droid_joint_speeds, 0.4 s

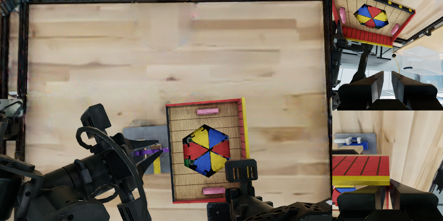R joints 27 104 100 -77 5 22, -153 -121 199, 0 17 -98, -100 -7 -1, 4. L joints -16 92 102 -52 -31 -27, -33 33 364, 32 -76 -56, 91 41 -4, 13. Camera 3 -4 870, 5 3 -100, 0 -100 -3

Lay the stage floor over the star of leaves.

[0.00, 0.00, -0.05, 0.04, 0.00, 0.00, 1.00, 0.00, 0.00, 0.00, 0.00, 0.00, 0.00, 0.85]
